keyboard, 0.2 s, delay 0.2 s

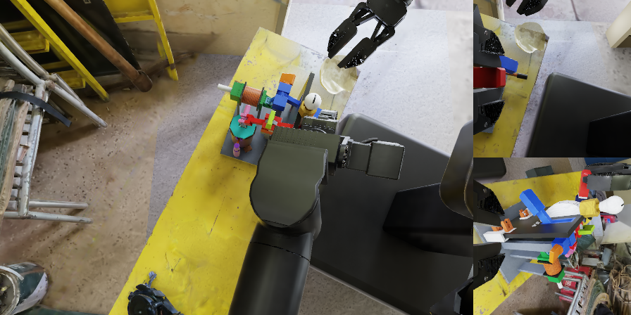R 235 716 378, -65 50 -58, -66 0 75, 21. L 184 656 178, 37 87 33, -11 40 -91, 26. Camera 913, 0 98 20, 100 0 0

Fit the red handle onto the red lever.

L> k5 e2 j1 x26
